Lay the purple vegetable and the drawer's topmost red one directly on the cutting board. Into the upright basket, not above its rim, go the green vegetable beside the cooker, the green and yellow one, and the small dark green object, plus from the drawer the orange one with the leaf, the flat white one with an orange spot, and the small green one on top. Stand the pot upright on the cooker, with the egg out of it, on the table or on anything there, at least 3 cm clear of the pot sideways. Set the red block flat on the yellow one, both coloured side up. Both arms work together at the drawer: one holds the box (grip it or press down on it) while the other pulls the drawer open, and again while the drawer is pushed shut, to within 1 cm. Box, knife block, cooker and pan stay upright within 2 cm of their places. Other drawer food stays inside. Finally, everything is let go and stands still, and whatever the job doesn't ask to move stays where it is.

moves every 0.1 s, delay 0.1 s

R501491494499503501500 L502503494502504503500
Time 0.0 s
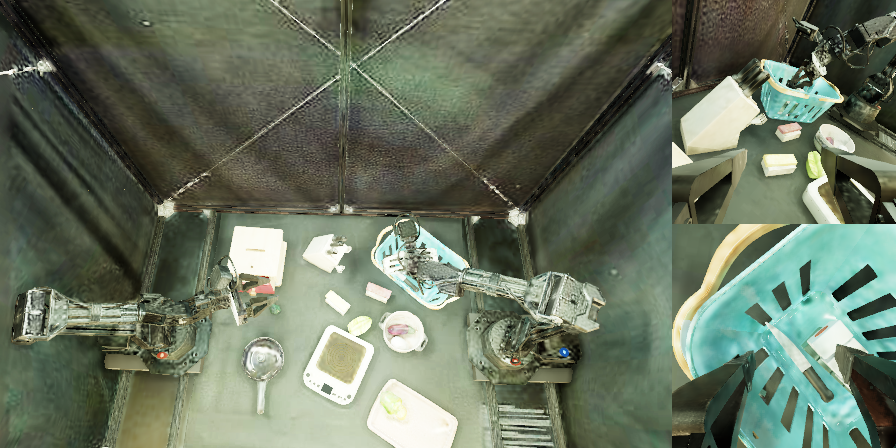C565 R550786360488587548598501522063 L462765330591525535458540581062

R501482489497505502500 L504506489504507507500
R495473480495510504500 L506510482507511511500
R487469475493515506500 L508510477509514512500
R480471470492518507500 L509508476510515512500
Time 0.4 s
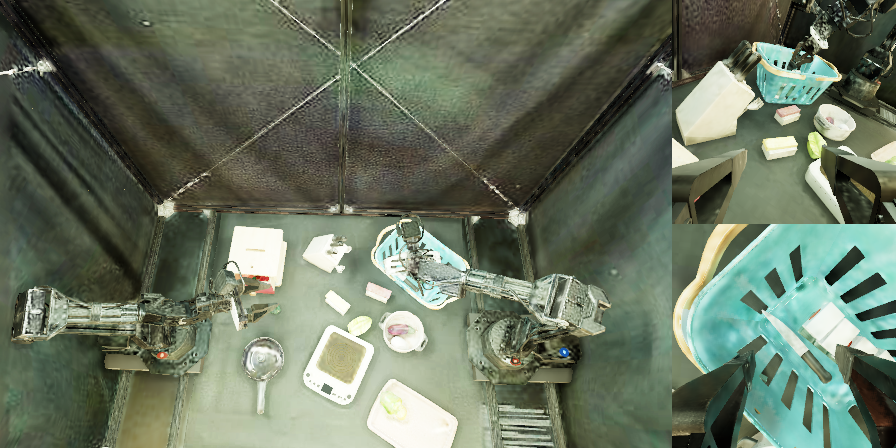C565 R550782354493590544600503510063 L463770325590534526463530588062

R477474470492518507500 L508508476510515512500
R475479469492518506500 L506508477510516513500
R473484468492518506500 L505508478509515512500
R472489469492519505500 L503507480510515512483
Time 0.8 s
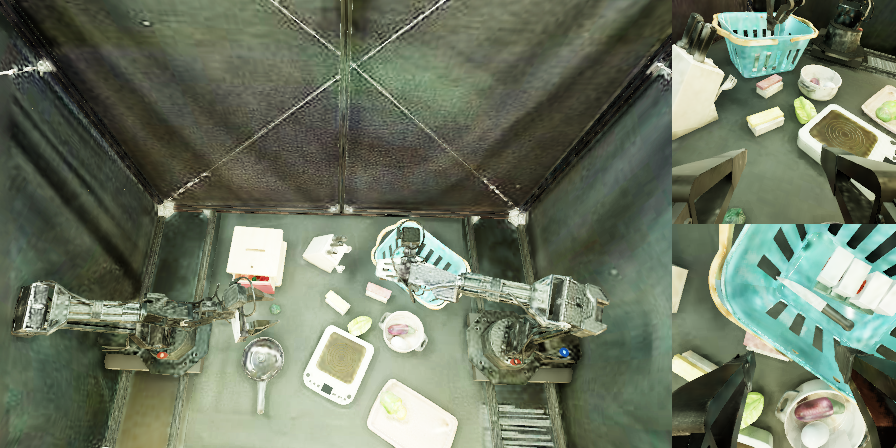C565 R544776343497594535598509485063 L464775316587547514477513596062

R472492468492518504500 L502507480511516512483
R471495469493519503500 L500507481511516511490
R471497469493519503500 L499507483511515511500
R471500469493518503500 L498505484511515511500
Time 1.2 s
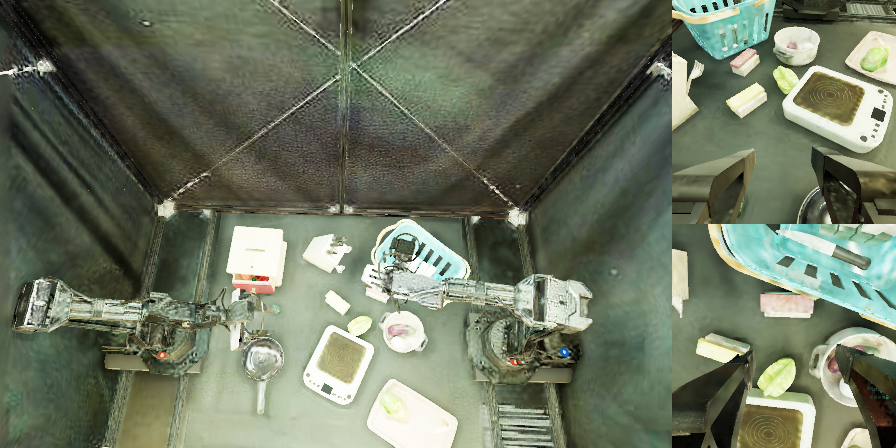C565 R535775332502596526591509460063 L462780310580559504496498600046

R471502469493519503500 L497505484512516511500
R471507470493519502500 L495505486512515510500
R473510471493519501500 L494505488512515510500
R476515474494519501500 L493504490511515510500
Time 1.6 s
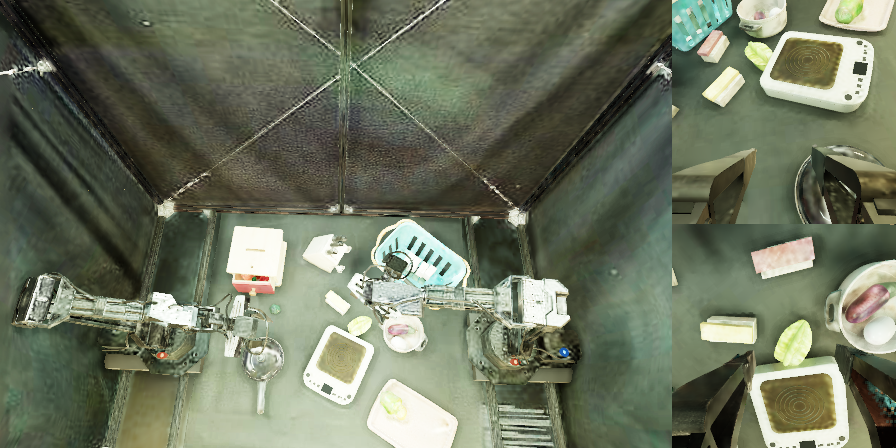C565 R526780322506598517579505438063 L459785304571571499516485597046

R477518476494519501500 L493504491512515510500
R482524480494519500500 L493503492511515510500
R485528484494519500500 L492502492511516510500
R490527489495517500500 L491502495511515510500
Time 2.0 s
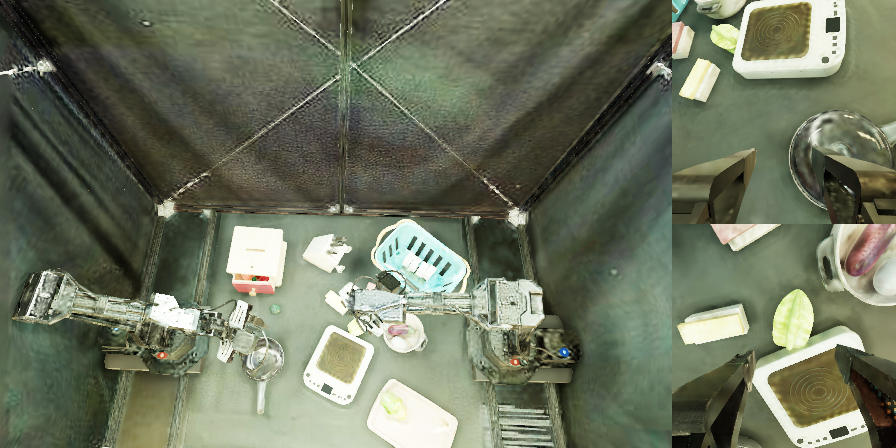C565 R521790315511599507561499421063 L454788301559581498538475589046

R494526494496514500500 L491500495511515510500
R496514497498508501500 L491499497512515510500
R498504499499504501500 L490499498512515510500
R500498501 L489499500512515510500
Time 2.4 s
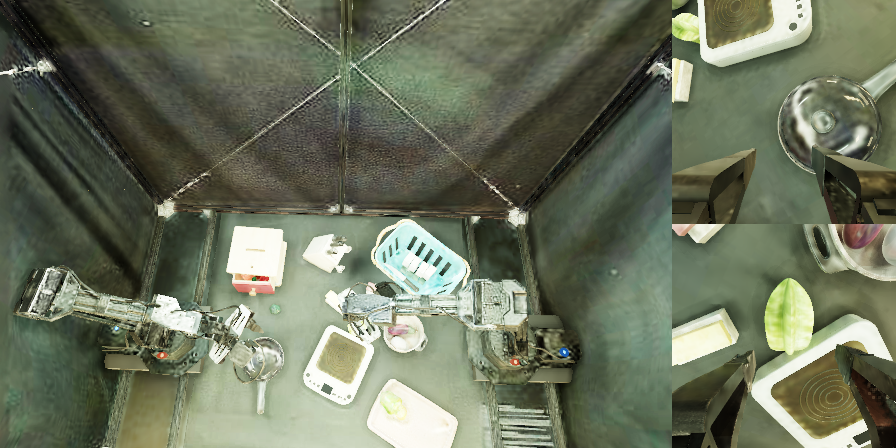C565 R519797313512599503553496415063 L449790300547588500558469576046

R500498501 L489498502512515510500
R501497501 L490495503512514509500
R500497501 L489495504512514510500
R500497501 L489494505512515510500
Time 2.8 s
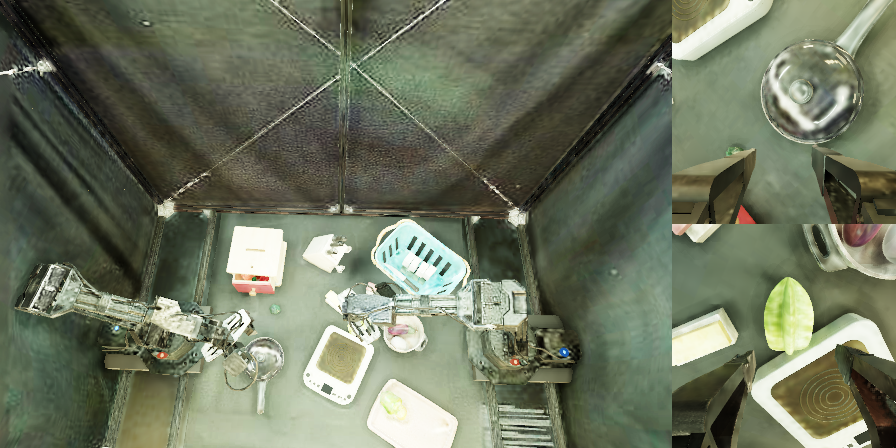C565 R519797313512599502552496415063 L443791301535594506575468558046

R500497501 L489494506512515511500
R500497501 L490491508512514510500
R499497501 L490490508512513510500
R500498500 L489489509512513511500
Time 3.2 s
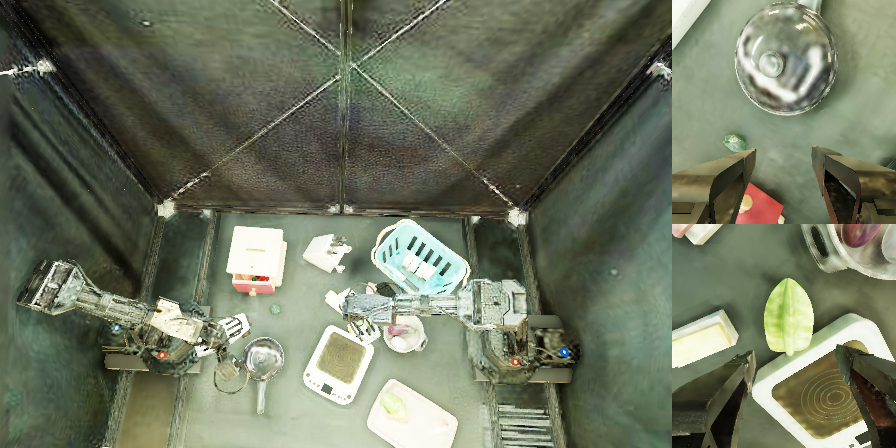C565 R519797313512599502552496414063 L437790304523596516588473538046

R500498500 L489488510512514511500
R499498501 L490486511513513511500
R499498500 L490485512513513511500
L490483513513513511500
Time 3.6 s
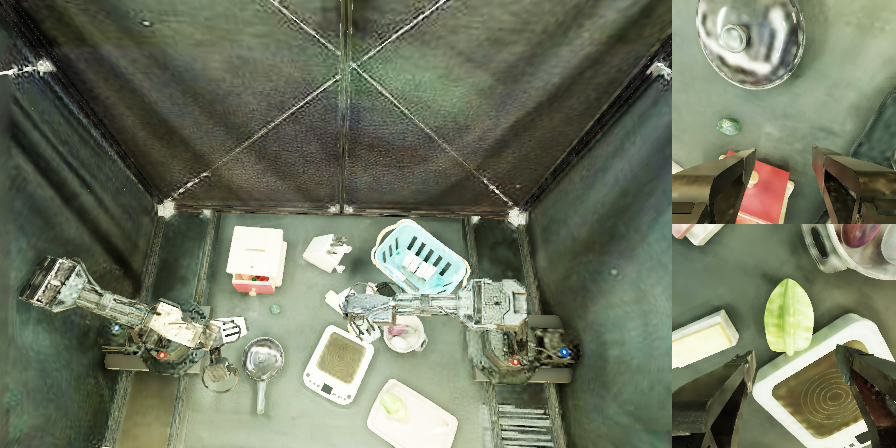C565 R519797314512599502551496414063 L432787308512595528597483518046

L491482514513512511500
L492481513512511511500
L493482511511509510500
L495484509509507507500
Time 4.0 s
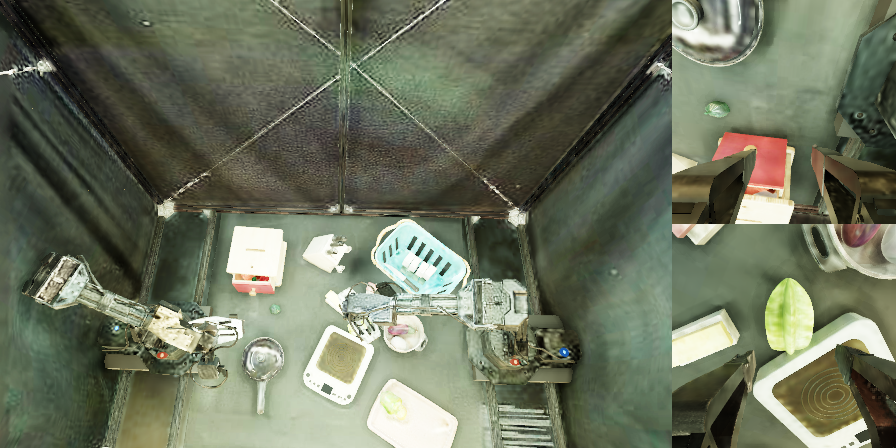C565 R519796314511599502551496414063 L428783313503591541600496502046

L498488505506505504500
L500489504504504503500
L500489504504503503500
L500489504504503503500
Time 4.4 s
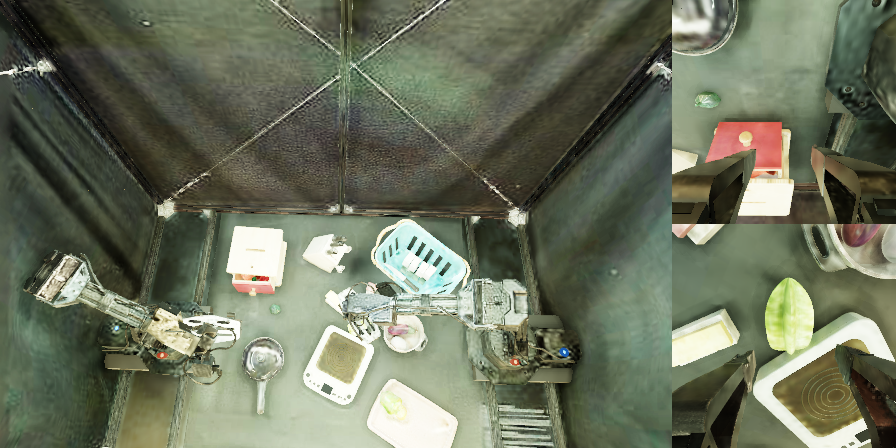C565 R519796314511599502551496414063 L426780315500589546600502497046

L499490503504503503500
L499490504504503503500
L500490503504503503500
L502492502502501501500
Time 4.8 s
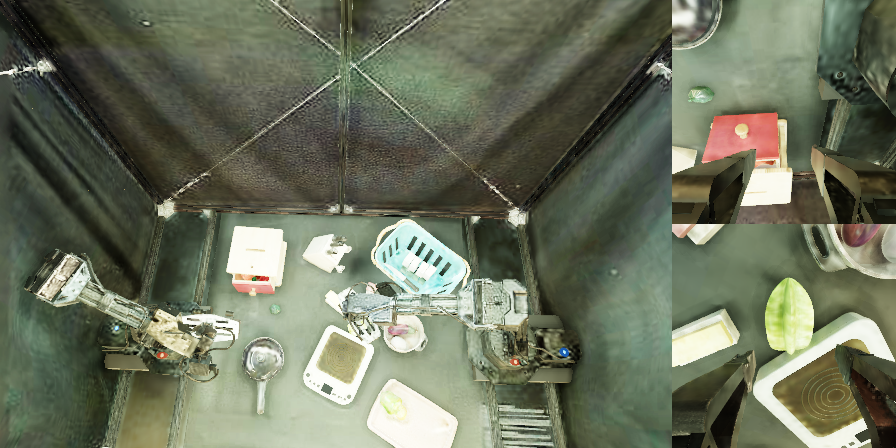C565 R519796314511599502551496414063 L425778317498586550599507493046

L502495500
L503496500
L503496500
L503496500
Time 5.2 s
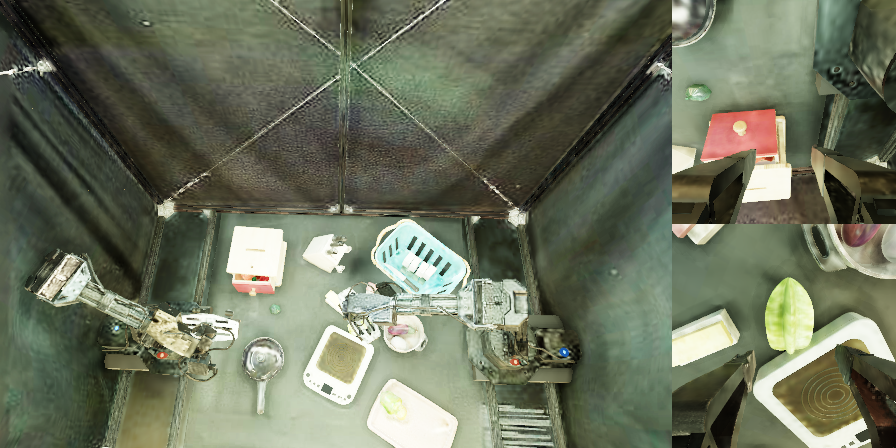C565 R519796314511599502551496414063 L425777317497586551599508492046

L502497500
L501498500
hold
hold
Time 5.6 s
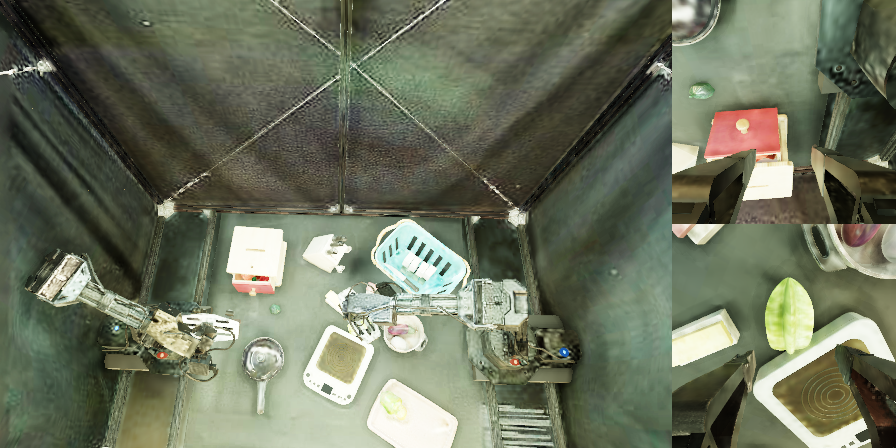C565 R519796314511599502551496414063 L425776317498586551599507492046

hold
R506509503500499501500
R511518506499498501500
R508514506
R505515504
R504517502499499501500
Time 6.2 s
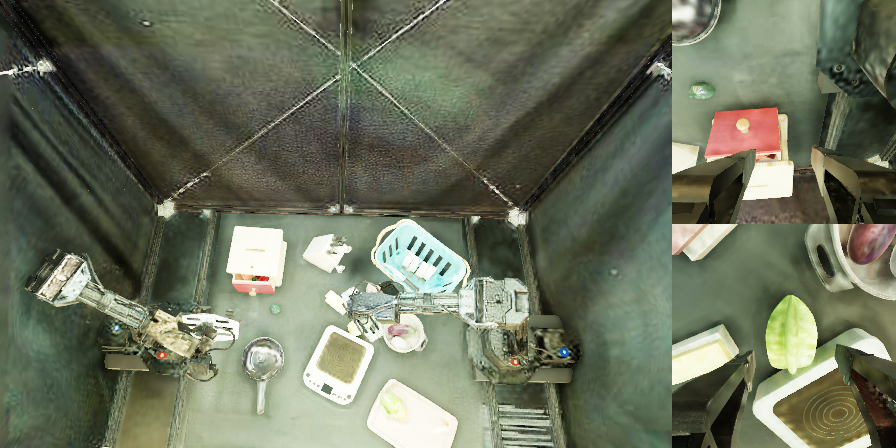C565 R522801315511599502552496415063 L425776317498586551599507492046

R503519501
R503515501
R502515500
R503516500
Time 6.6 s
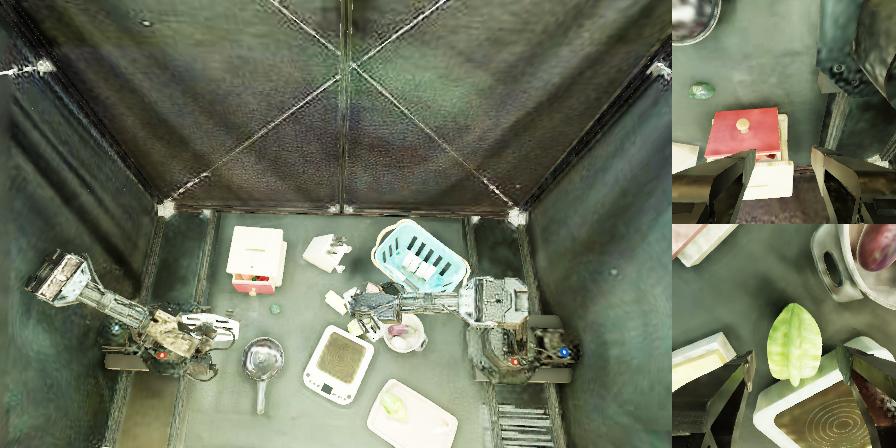C565 R523805316508600502552497415063 L425776317498586551599507492046

R503517500
R502515500
R503516499
R503515499
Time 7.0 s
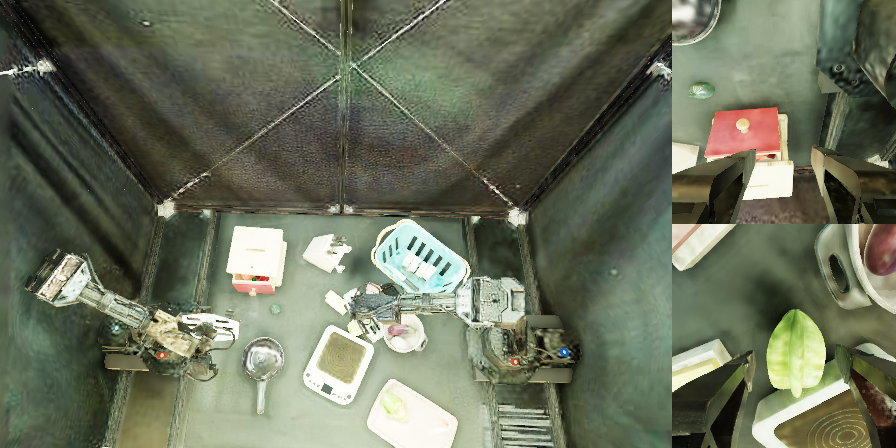C565 R523808316508600502552497415063 L425776317498586551599507492046

R503515499
R502511500
R502509500
R502507500
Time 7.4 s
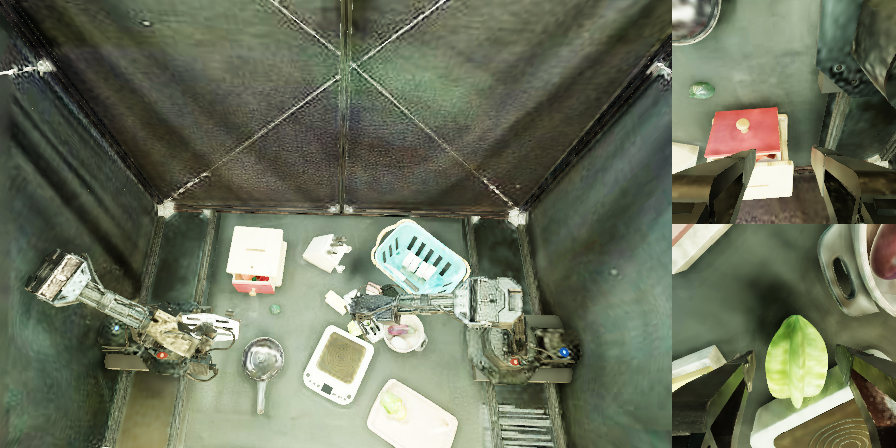C565 R523810316508600502552497415063 L425776317498586551599507492046

R503508500
R502507500
R501505500
R501503499500499499460
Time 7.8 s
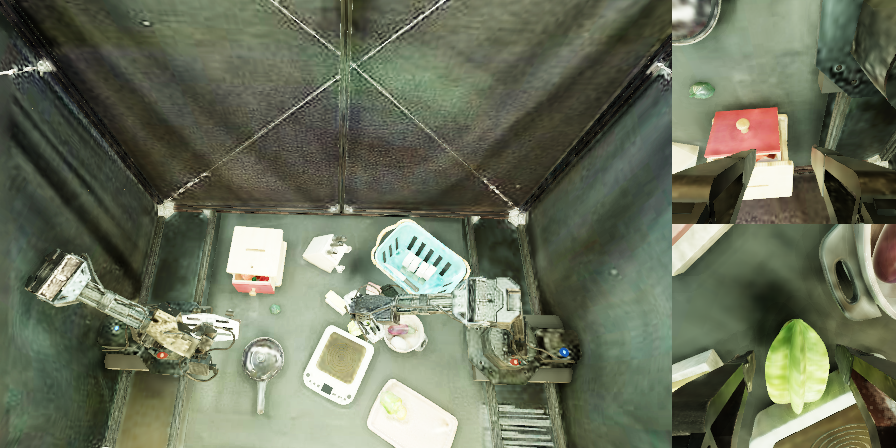C565 R523811316509600502553496415063 L425776317498586551599507492046

R501502499500499500460
R500501499500499500460
R500501499500499500460
R500500499500500500460
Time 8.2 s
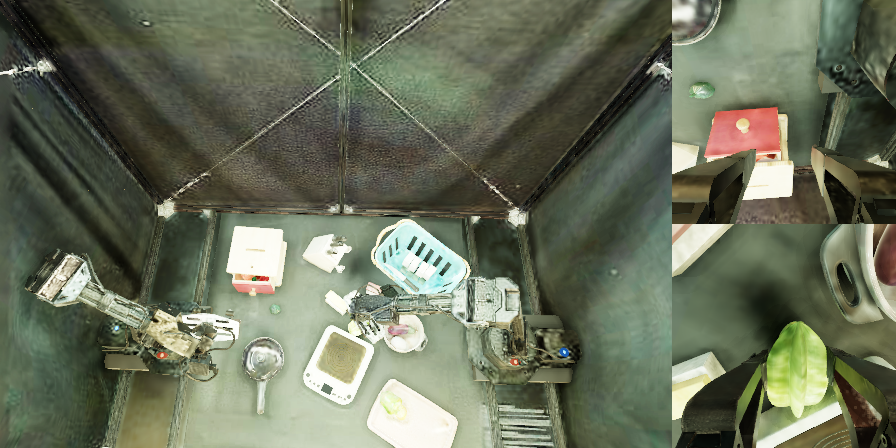C565 R523811316509600502553496415040 L425776317498586551599507492046

R501500499500500500460
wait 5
R499488500
R499476500
R500463501498508502490
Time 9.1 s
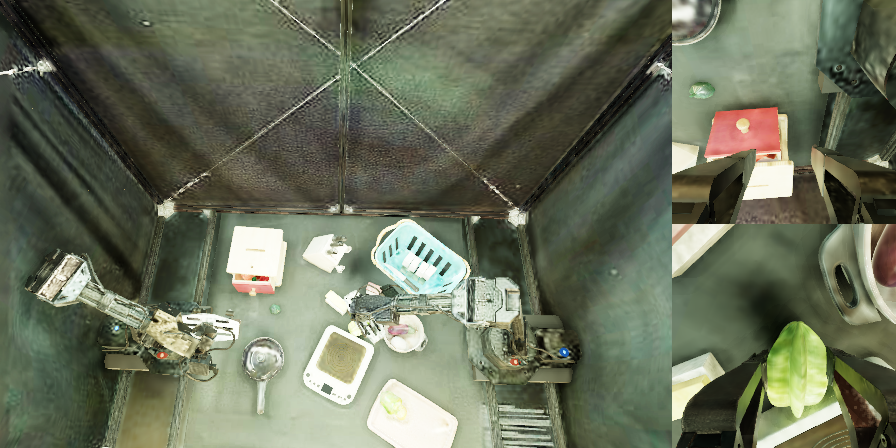C565 R525810316512599501553495415040 L425776317498586551599507492046

R497453502498515505490
R500448505497520507490
R505445509496522507490
R513448512496522507490
